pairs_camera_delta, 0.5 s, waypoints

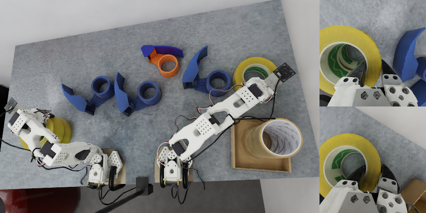R 333 -50 646, 58 -13 80, 56 78 -28, 30. L -371 44 702, 1 9 100, 54 -84 7, 25. Camera 700, -19 -25 -95

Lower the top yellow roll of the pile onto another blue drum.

R: position x=-10 y=-2 z=-45 rotation rx=-3.7 ry=-5.3 rz=+3.3 grip=-30 | L: position x=+42 y=-81 z=-37 rotation rx=+4.3 ry=+4.6 rz=+20.3 grip=-25
